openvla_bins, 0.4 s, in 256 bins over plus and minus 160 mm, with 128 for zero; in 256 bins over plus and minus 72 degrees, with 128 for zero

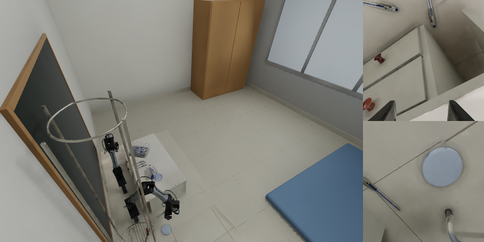R -120 890 1641, -2 82 57, -5 57 -82, 98. L -812 365 2152, 18 74 64, 5 -66 75, 38. Camera 1944, 0 -79 -61

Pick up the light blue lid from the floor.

127 199 152 130 139 132 255 106 188 198 128 119 115 98
